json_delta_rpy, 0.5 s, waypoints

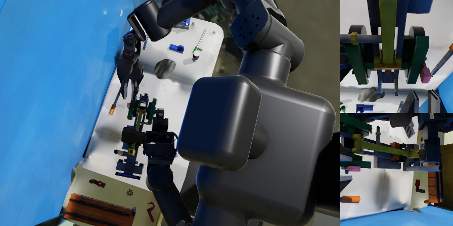R 352 -113 86, -13 76 -63, 99 17 0, 21. L 229 -94 33, 24 -68 -69, 10 -69 71, 15. Camera 124 99 1150, 6 -18 -98, -95 -32 0

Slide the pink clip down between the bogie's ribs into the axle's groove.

{"right": {"position": {"x": 0.1, "y": 0.2, "z": 0.5}, "rotation": {"roll": 0.3, "pitch": -0.1, "yaw": 0.0}}, "left": {"position": {"x": -11.7, "y": 2.7, "z": -0.2}, "rotation": {"roll": -0.3, "pitch": -0.2, "yaw": -2.9}, "grip": 0.00}}
